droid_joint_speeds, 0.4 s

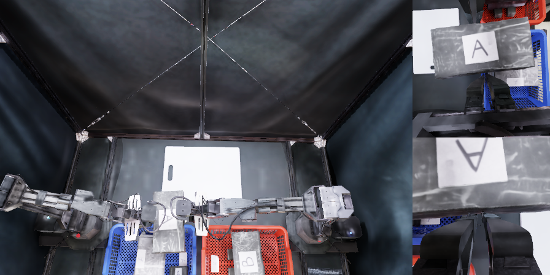R joints 0 8 5 -1 42 0, 3 47 192, -1 55 -83, 100 1 0, 0. L joints -6 -31 43 4 50 -11, -18 187 188, 0 -48 -88, -100 -4 2, 0. Camera -211 -1 1255, 46 -2 -89, 1 -100 3

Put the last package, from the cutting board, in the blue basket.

[0.27, 0.25, -0.30, -0.23, 0.06, 0.39, 1.00, -0.75, -0.04, 0.06, 0.41, 0.18, -0.90, 0.99]
